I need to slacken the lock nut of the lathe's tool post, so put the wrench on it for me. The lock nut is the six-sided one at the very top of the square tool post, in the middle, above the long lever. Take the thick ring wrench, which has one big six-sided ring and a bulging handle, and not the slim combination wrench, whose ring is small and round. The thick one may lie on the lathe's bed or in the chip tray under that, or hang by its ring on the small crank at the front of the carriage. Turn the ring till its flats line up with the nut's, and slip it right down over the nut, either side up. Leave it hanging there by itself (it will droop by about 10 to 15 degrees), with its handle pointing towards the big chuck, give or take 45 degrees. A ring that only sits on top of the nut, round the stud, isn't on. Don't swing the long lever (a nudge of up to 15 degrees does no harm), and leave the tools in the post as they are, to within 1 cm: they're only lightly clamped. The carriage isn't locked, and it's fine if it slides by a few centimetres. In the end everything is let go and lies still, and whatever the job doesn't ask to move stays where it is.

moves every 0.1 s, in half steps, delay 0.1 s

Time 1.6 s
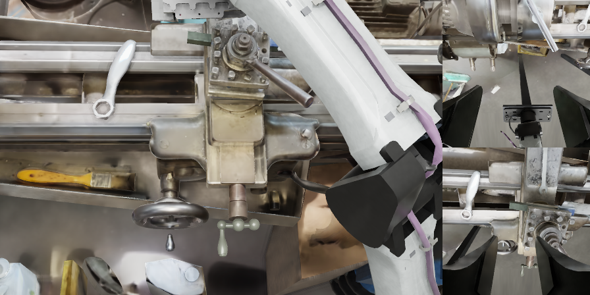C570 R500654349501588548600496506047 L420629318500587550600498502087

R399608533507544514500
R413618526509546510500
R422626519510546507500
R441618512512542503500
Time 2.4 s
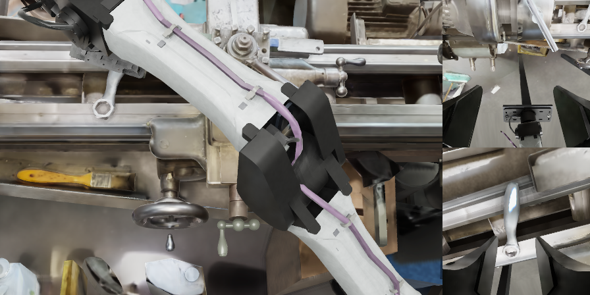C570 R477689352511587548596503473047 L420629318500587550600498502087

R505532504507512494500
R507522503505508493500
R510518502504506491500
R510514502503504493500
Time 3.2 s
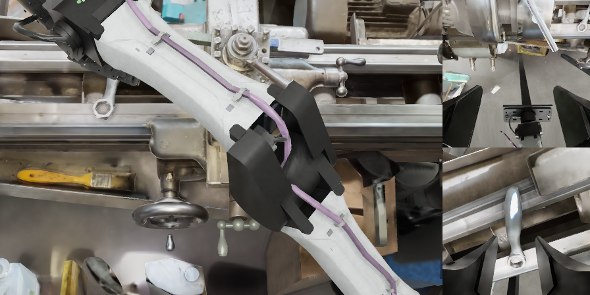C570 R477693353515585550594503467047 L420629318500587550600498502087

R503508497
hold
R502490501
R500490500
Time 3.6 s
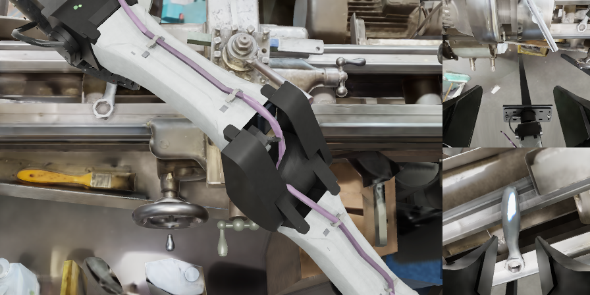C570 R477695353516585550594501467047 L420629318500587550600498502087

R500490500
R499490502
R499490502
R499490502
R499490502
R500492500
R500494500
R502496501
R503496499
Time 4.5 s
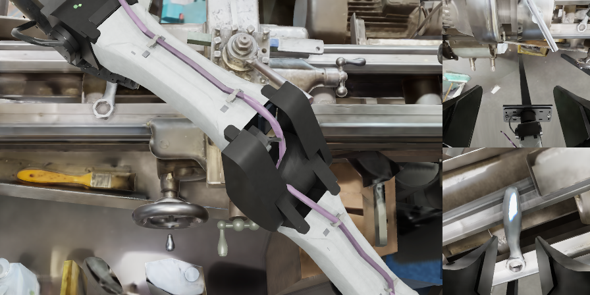C570 R477695353516585550594502467047 L420629318500587550600498502087

R503498497
hold
R500516500504496495500
R497530501508494492500
R497534503508492492500
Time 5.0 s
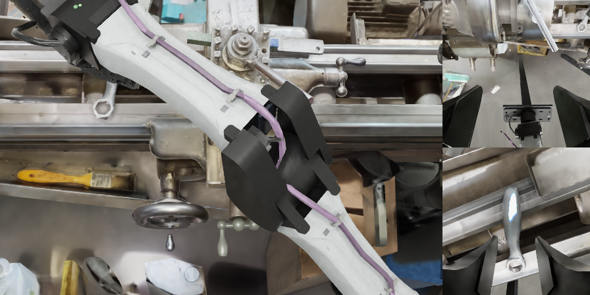C570 R478696353517585550594500466047 L420629318500587550600498502087

R486526507512492497500
R482520512513492499500
R487522510512492498500
R486514513511492500500
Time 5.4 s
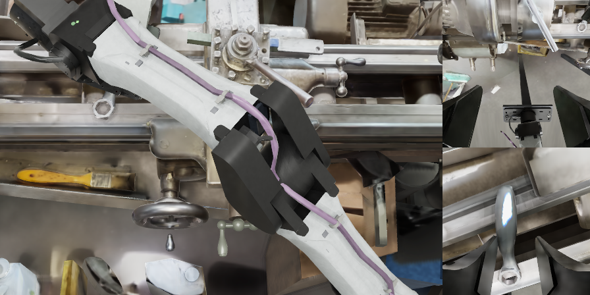C570 R478702352520583551595497469047 L420629318500587550600498502087

R486508512509494499500
R485506511508494501500
R485512509508496501500
R488518508506496500500
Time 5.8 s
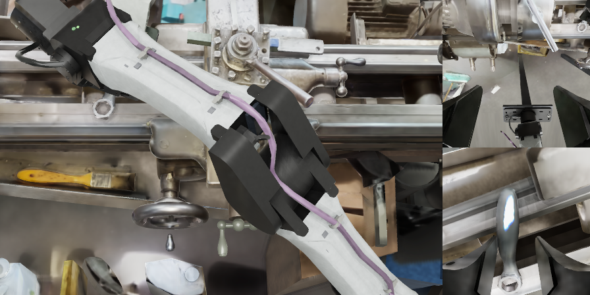C570 R478703353519582553595497470047 L420629318500587550600498502087

R491520505504496500500
R492520503
R493518501
R493516501
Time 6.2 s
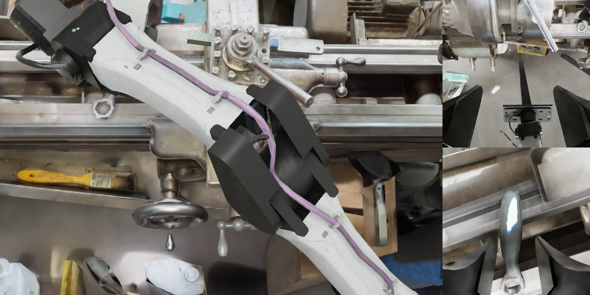C570 R477703353518582554595498470047 L420629318500587550600498502087

R493516501
R493516501
R496514500
R497514501
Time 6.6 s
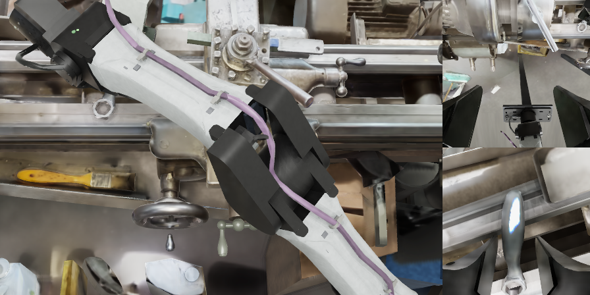C570 R477704353518582555596499471047 L420629318500587550600498502087

R500510500
R499506502
R502508501
R502508501
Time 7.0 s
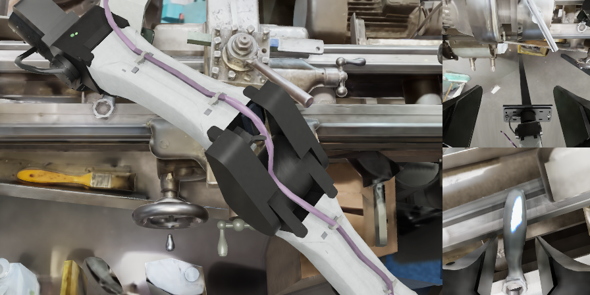C570 R476705353517581556596498472047 L420629318500587550600498502087

R502506501
R502506501
R502506501
R502506501
R502504501
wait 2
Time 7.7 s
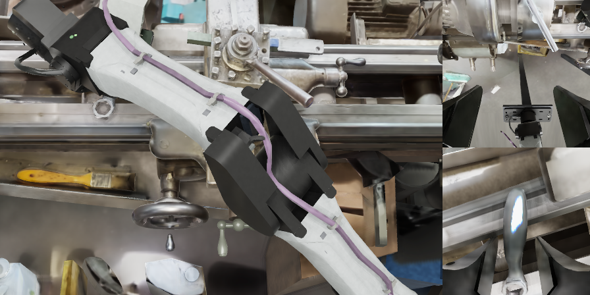C570 R476705353518581556596498472047 L420629318500587550600498502087

R501502503500502500460
R502502501500502500460
R500500500500500500472
R501498498500500500478
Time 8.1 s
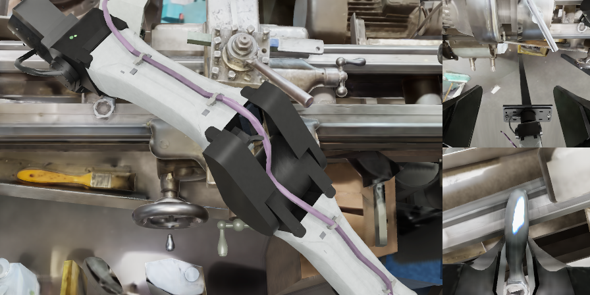C570 R476705353518581556596498472023 L420629318500587550600498502087

R501498498500500500478
R502498501500500500478
R503498499
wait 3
R501484498
R501470498
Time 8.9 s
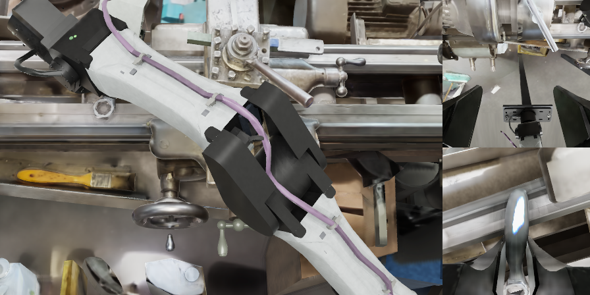C570 R476705353518581556596498472023 L420629318500587550600498502087

R508430497493494501490
R513390499490488502490
R526352489482470506490
R545326482475456509490
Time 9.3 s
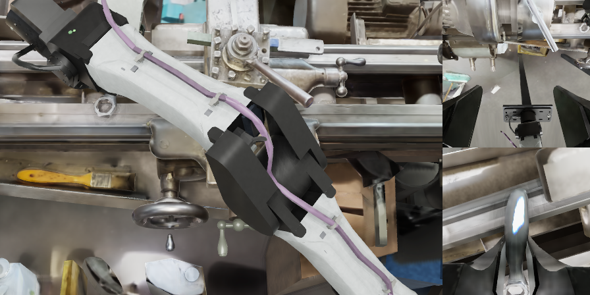C570 R477702353518582555597496475023 L420629318500587550600498502087

R563308464472440510490
R569302451473430512490
R569322434478418510490
R567346424483410510490
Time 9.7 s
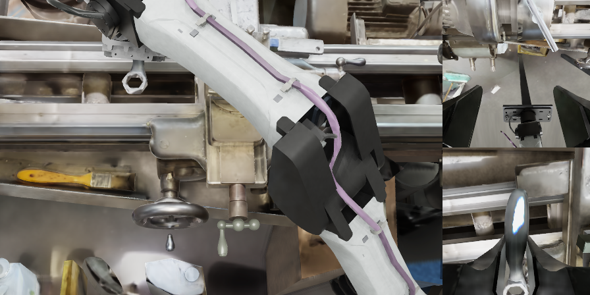C570 R487679352504588548600497498023 L420629318500587550600498502087

R567376420488406508490
R566388426495404511490
R565400434503402512490
R560402445510402517490
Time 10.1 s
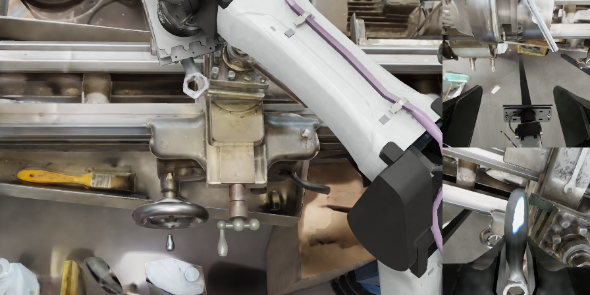C570 R500665340488592538593497537023 L420629318500587550600498502087

R545408460517408522490
R531416472521416526490
R515426480521430526490
R503434484520442524490
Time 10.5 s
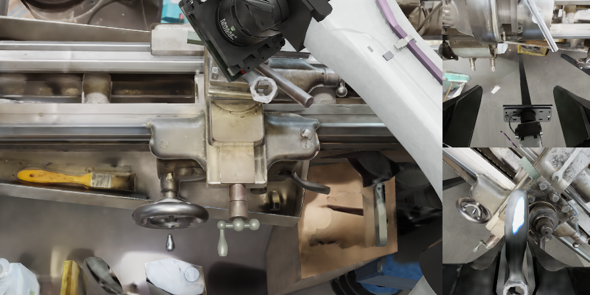C570 R513658333473591531573498568023 L420629318500587550600498502087

R486440492519458523490
R479446493515470521490
R478448495513480521490
R480448496511486520490
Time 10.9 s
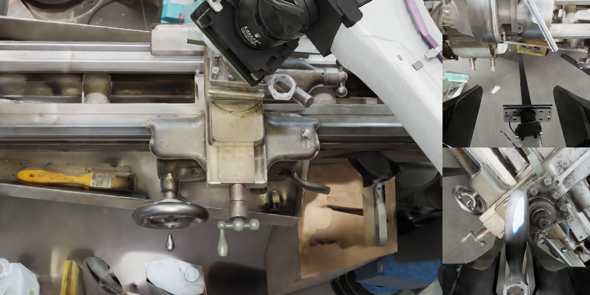C570 R515657332466590529561498579023 L420629318500587550600498502087

R482448497511488520490
R482448497511490520490
R484452497509492519490
R486464498507494514490
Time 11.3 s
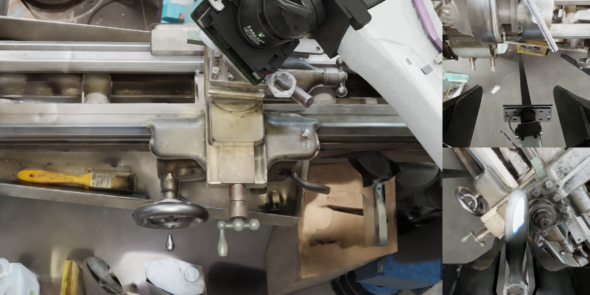C570 R514654331461587529558498581023 L420629318500587550600498502087

R488480502503498508490
R491492505
R496494505
R496498505
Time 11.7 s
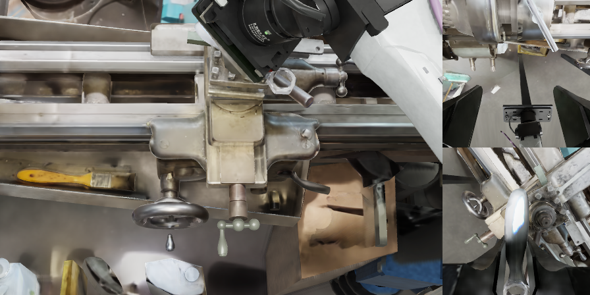C570 R513650331457585530557499582023 L420629318500587550600498502087

hold
R499504502
R499506502
R499506502
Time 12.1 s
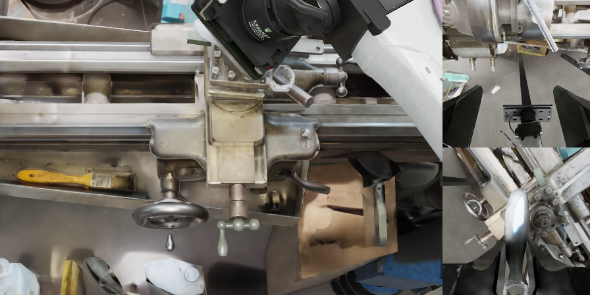C570 R513649331456584531557499582023 L420629318500587550600498502087

R499506502
R500506500
R499506502
R499506502
R501506503
R492514529497500497490
R481522555496500494490
R482524553494498493490
R489532552493498491490
R495528548493498491490
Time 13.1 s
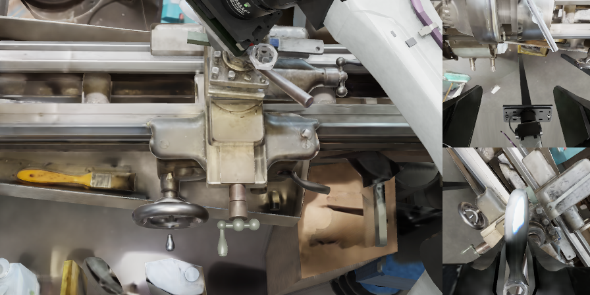C570 R508652340456585531557499582023 L420629318500587550600498502087

R497522542493498491490
R496530529489496489490
R499532513488496488490
R498532504489496489490
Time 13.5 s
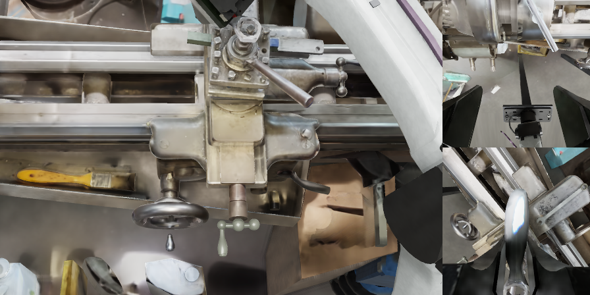C570 R504654349457585531557499582023 L420629318500587550600498502087

R502528496489496489490
R504528491491496490490
R505528489491496490490
R507532488491496490490
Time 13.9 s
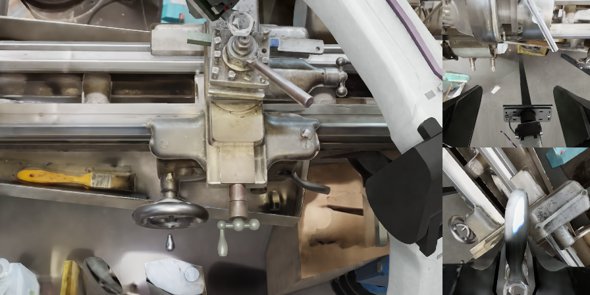C570 R502656352458585530557499582023 L420629318500587550600498502087

R507536488493496491490
R508538486493496491490
R508538486493496491490
R507530490497496492490
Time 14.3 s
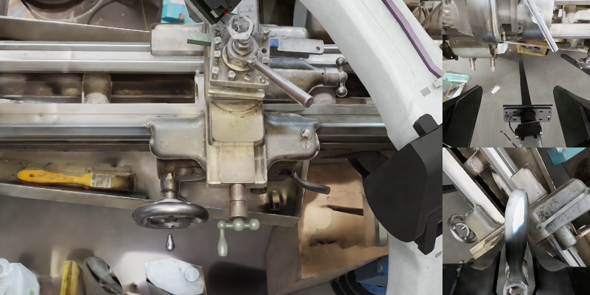C570 R503659351459587528557500582023 L420629318500587550600498502087

R506522492499496493490
R506520492499496493490
R506516492499496493490
R506514492498496495490
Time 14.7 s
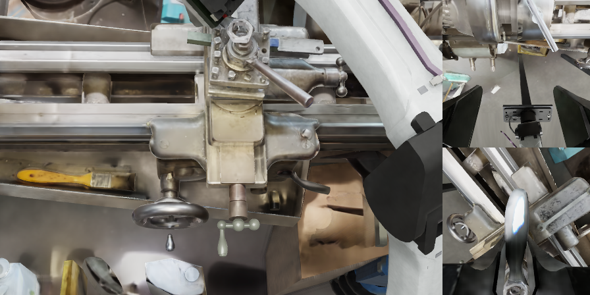C570 R503660351459587528557501582023 L420629318500587550600498502087

R507514490499496493490
R506512492498498495490
R503506493
R504504495
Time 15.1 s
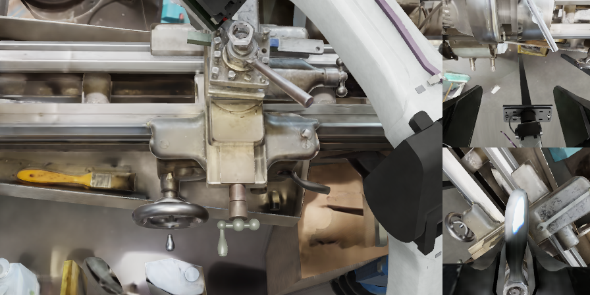C570 R503661351460588527556500583023 L420629318500587550600498502087

R504504495
R504502495
R504500495
R502498496
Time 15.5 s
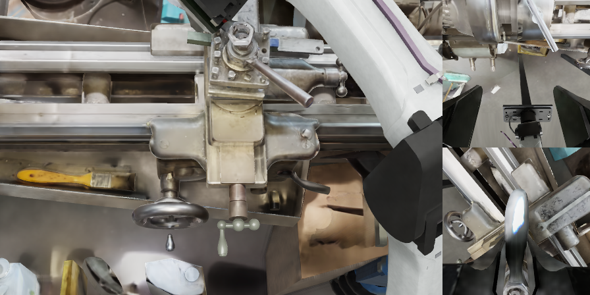C570 R503662351461588527556500583023 L420629318500587550600498502087

R502496496
R502496496
R502496496
R502496496
R502496496
R501496498
R502496496
R505496498502500501490
R507494499503502503490
R506494500504502506490
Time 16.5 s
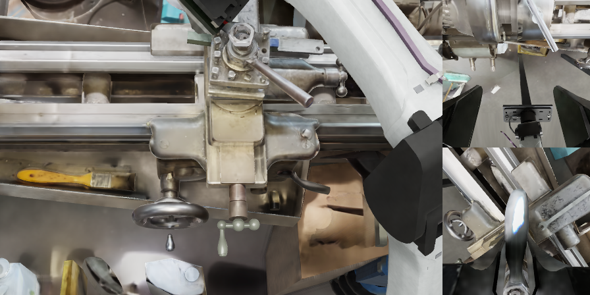C570 R504663350461589526556500583023 L420629318500587550600498502087

R503484508509502510490
R504486506509502510490
R500490504507500509490
R500496506505500509490
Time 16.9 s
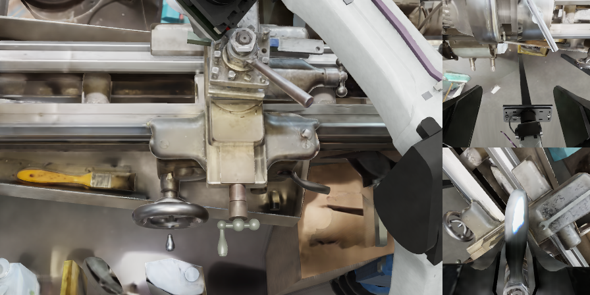C570 R504663349460587528556499583023 L420629318500587550600498502087

R500502506503500508490
R500502506503500508490
R500502506501500507490
R500504504
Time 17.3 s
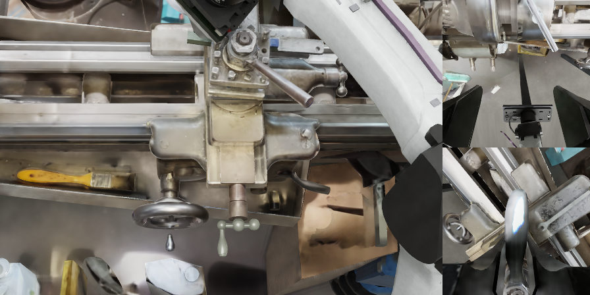C570 R504663349458586531556498583023 L420629318500587550600498502087

R500504504
R500504504
R500504504
R500502504
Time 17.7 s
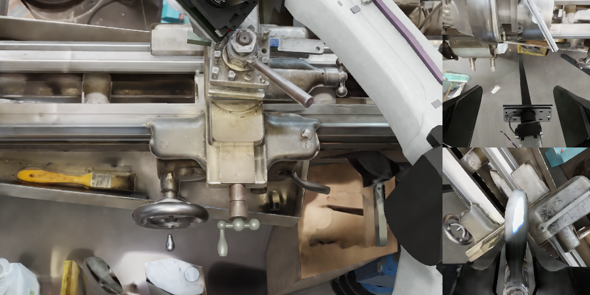C570 R504663349458585531556498583023 L420629318500587550600498502087

R500502504
R500502504
R500502504
hold
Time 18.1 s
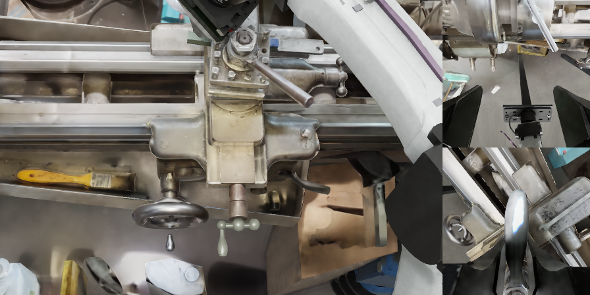C570 R504663350456585530556500583023 L420629318500587550600498502087

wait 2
R498502504
R497502507
R497504507
R497506507
R498510506
R498512506
R498512504
R499510502
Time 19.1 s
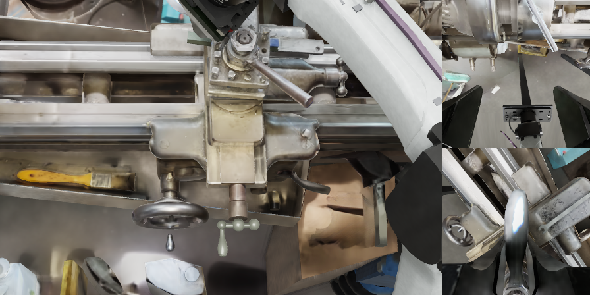C570 R504664350456585530556500583023 L420629318500587550600498502087

R500510500
R501510498
R503510497
R504512495
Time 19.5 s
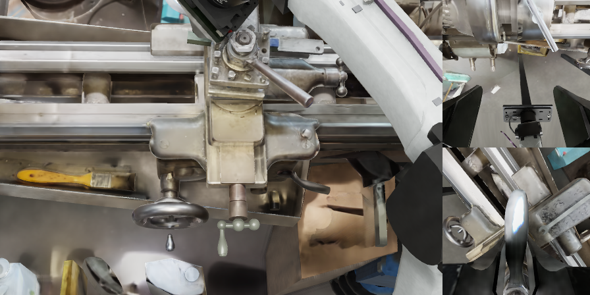C570 R504664350455584530556500583023 L420629318500587550600498502087

R503514497
R503516497
R503516497
R503516497
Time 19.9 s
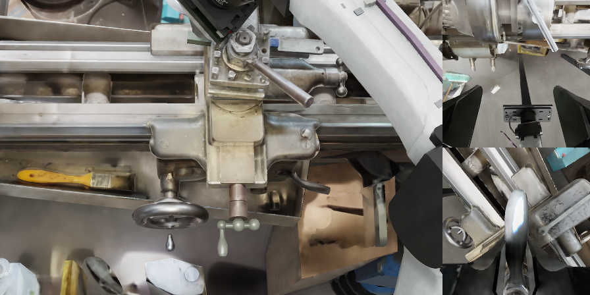C570 R504664350455584531556499583023 L420629318500587550600498502087

R503516497
R503516497
R503516497
R503514497
R503514497
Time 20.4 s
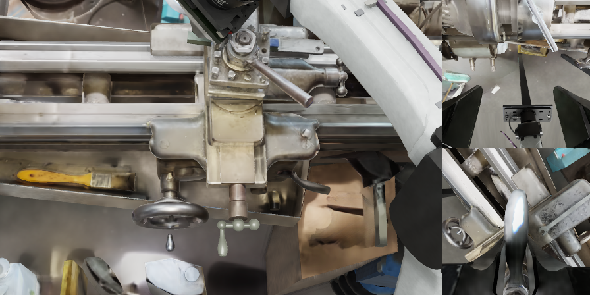C570 R504664350455583532556499583023 L420629318500587550600498502087

R503514497
R503514497
R503514497
R503514497
R503514497
R503514497
R503514497498502499490
R503514497499502502490
R502514496501500503490
R501516498500500504490
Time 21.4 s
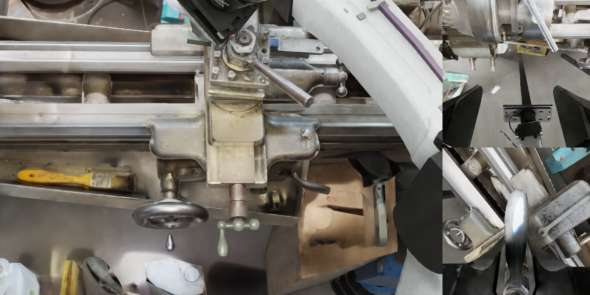C570 R504664350454582533556498583023 L420629318500587550600498502087

R502516496500500506490
R502516496498500506490
R502516496
R502518496495502502490
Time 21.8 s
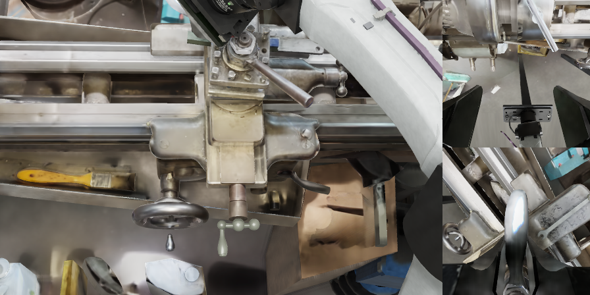C570 R504664350451579535556498583023 L420629318500587550600498502087

R502518496
R501520498
R502520496
R503520497
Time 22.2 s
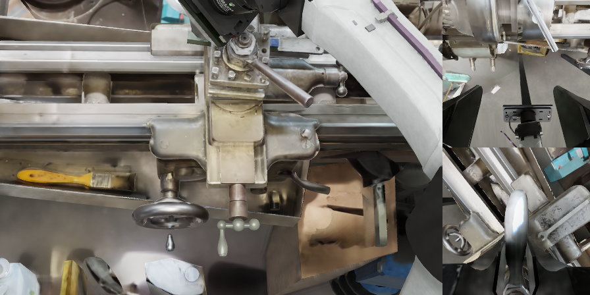C570 R503664350450579536556498583023 L420629318500587550600498502087

R503520497
R502520496
R503520497
R503520497
R503520497
R503520497
R503520497
R502520496
R503520497
R503520497
R503520497
R503520497494502498524
R502520496494502498524
R503518497494502498520
R497500503
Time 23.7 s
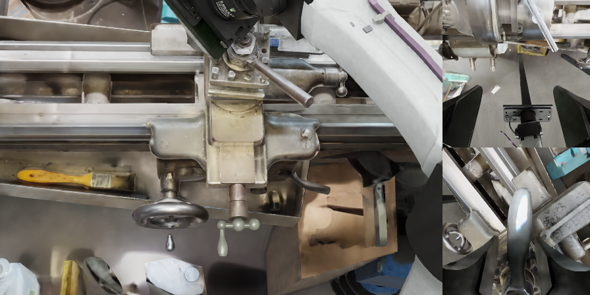C570 R504667349451580534556500583046 L420629318500587550600498502087

R496486505
R496486505
R496486505
R499474502
R503464499
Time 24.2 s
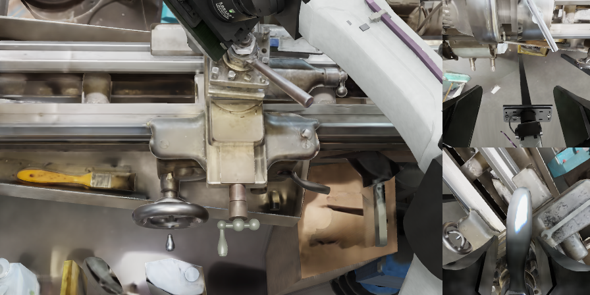C570 R504668349451580533557500582046 L420629318500587550600498502087

R512444492
R519428486
R526412480
R530400476
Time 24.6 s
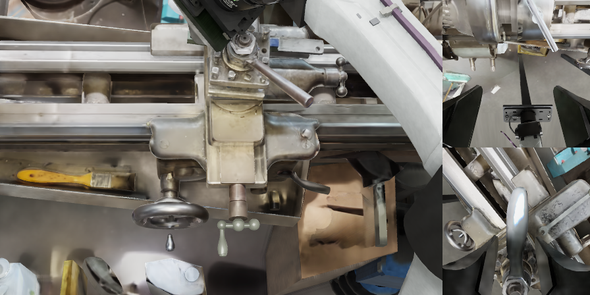C570 R505661350451580534557500582046 L420629318500587550600498502087

R524424475
R516448477
R512468477
R508470482504494502500
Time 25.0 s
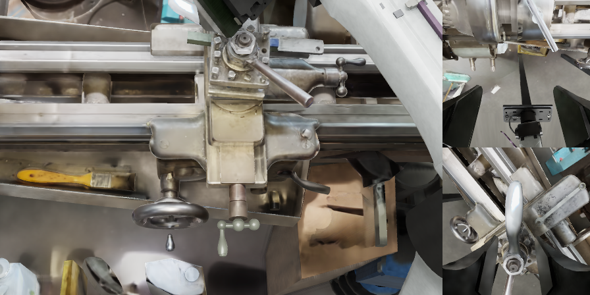C570 R508654349452581533559501581046 L420629318500587550600498502087

R505468487507494503500
R502466490507494505500
R501468492507494505500
R500474494507496505500
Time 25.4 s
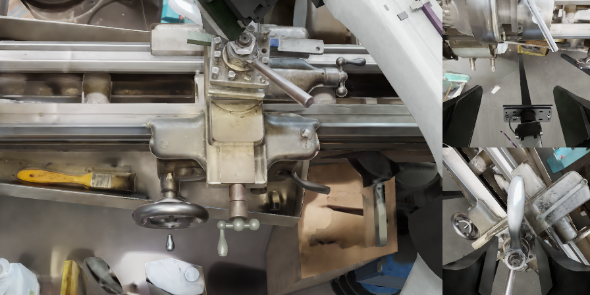C570 R509653347452581533558501581046 L420629318500587550600498502087

R497484497503496503500
R496494498
R496502500
R497506501
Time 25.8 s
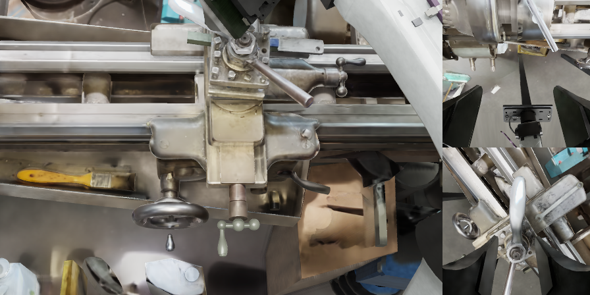C570 R509649347450580534557500583046 L420629318500587550600498502087

R499506502
R499506502
R499506502
R499506502
R499506502
R499506502
R499506502
R499506502
R499506502
R499506502
R499504502
R499504502
R499504502
R499506502
R499506502
R500504500
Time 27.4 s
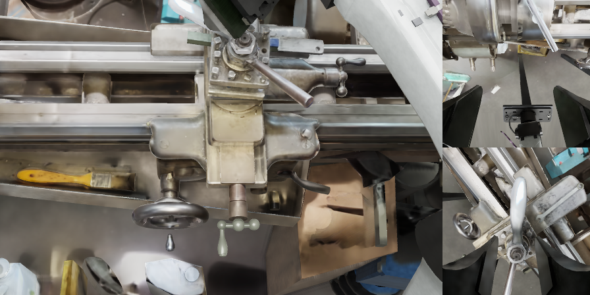C570 R508650347450580534556500583046 L420629318500587550600498502087

hold
hold
hold
hold
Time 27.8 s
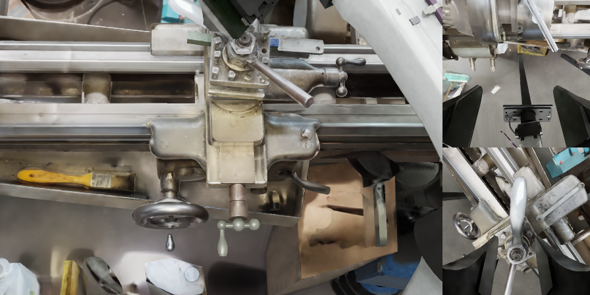C570 R508650347450580534556500583046 L420629318500587550600498502087

done
